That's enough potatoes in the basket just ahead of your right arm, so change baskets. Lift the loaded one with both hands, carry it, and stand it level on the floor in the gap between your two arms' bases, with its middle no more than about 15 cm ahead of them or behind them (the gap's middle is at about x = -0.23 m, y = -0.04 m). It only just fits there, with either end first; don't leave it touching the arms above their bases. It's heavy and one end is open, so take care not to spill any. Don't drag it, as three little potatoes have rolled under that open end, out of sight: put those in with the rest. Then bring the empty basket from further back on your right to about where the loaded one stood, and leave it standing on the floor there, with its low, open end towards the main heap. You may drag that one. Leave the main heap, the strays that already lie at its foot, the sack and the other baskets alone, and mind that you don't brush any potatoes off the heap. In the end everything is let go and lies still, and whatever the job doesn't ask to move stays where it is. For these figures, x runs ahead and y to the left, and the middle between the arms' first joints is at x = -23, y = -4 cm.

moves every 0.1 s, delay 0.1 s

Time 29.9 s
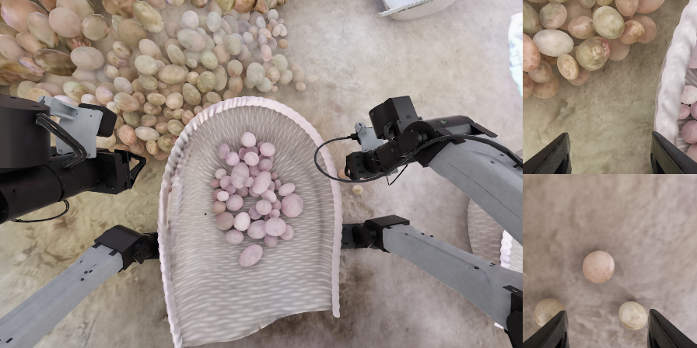C575 R571628287502600505599497515051 L435590282505585552599501488050

R495507503501497503500
R496506500500497502500
R496506497499497502500
R497506496498498502500
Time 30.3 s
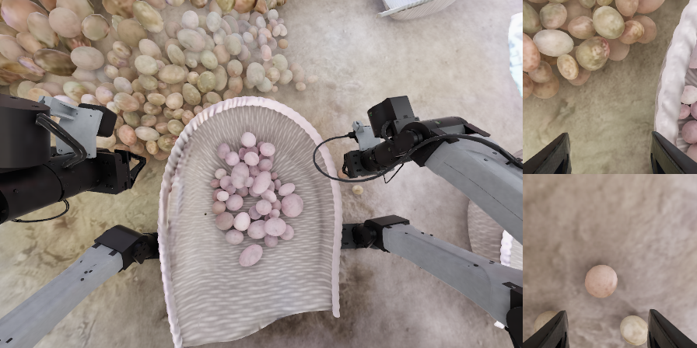C575 R570629289501600508599498517051 L435590282505585552599501488050

R497505496498498502500
R498503498
R499502499
hold
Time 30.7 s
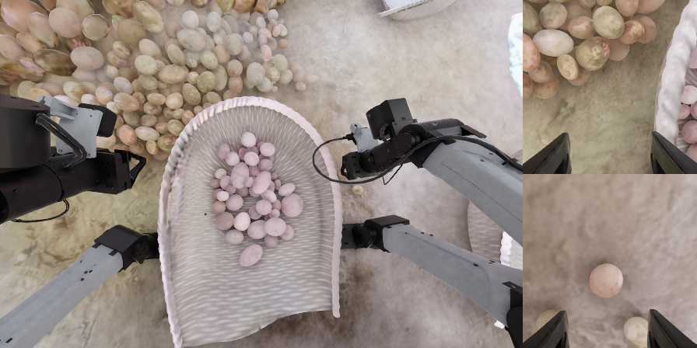C575 R570630288499600507598499519051 L435590282505585552599501488050

hold
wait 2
R500509500
R500519500
R500529501
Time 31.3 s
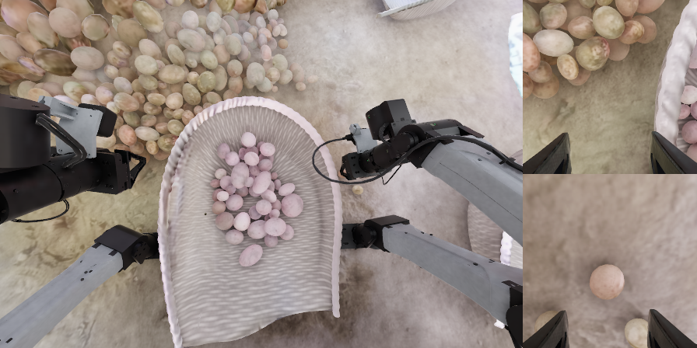C575 R570632288499600506598500519051 L435590282505585552599501488050

R500532504
R499526509503500500495
R498520512505500500495
R498510513505500501490
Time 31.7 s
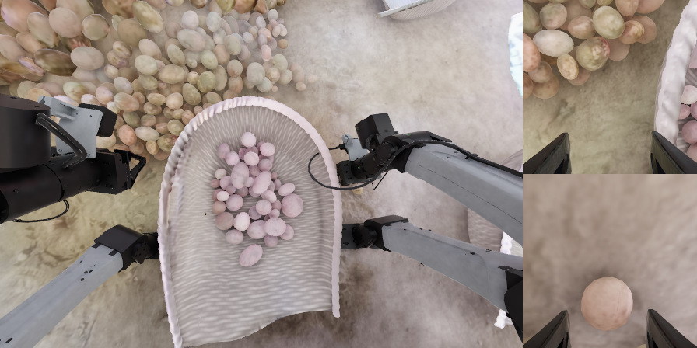C575 R570642286500600502598500519048 L435590282505585552599501488050

R499504510505500500492
R499500507504500500495
R500500504
R500499502
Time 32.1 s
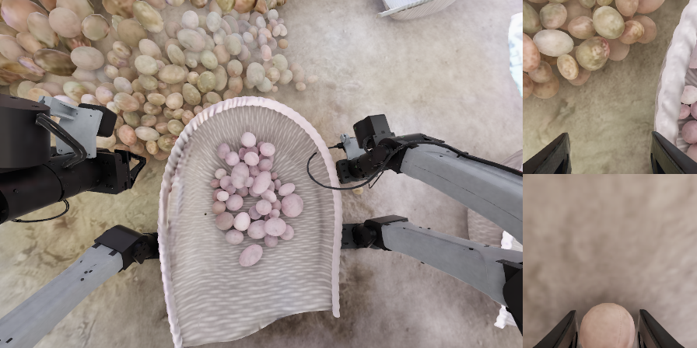C575 R570644288499600505598500519039 L435590282505585552599501488050

R500499502
R500499502501500500495
R500499502501500500495
R500499502501500500490
R500499500500500500490
